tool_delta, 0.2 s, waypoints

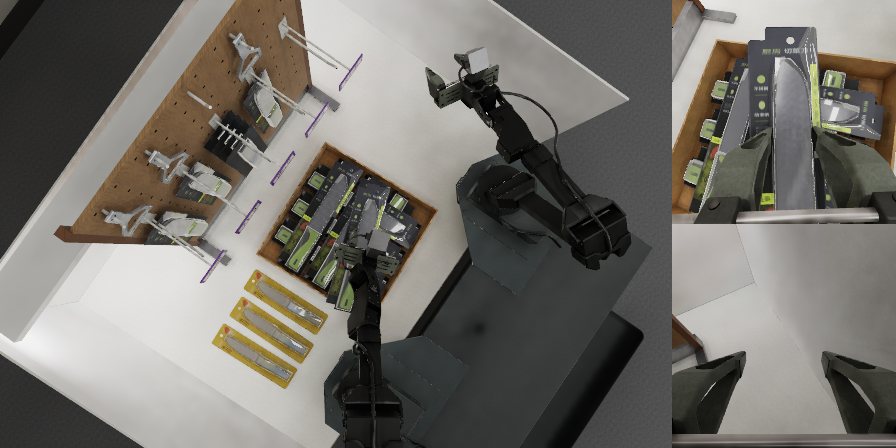R 249 1164 421, -41 56 72, 89 9 44, 69. L 74 1283 37, 4 77 63, 95 16 -25, 38. Camera 1436, 0 100 5, 100 0 0

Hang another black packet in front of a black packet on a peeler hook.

R500500500500500500501 L492464479522508494462
